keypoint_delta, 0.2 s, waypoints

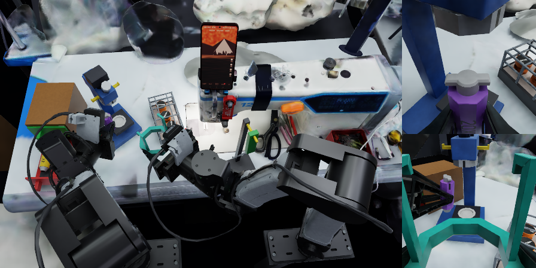R -104 679 342, -75 13 65, 66 0 75, 78. L -247 711 408, 21 35 91, 98 -2 -21, 24. Camera 826, 0 88 47, 100 0 0

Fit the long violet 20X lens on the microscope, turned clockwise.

R500500500504500504496500496 L500499500495497503504496501
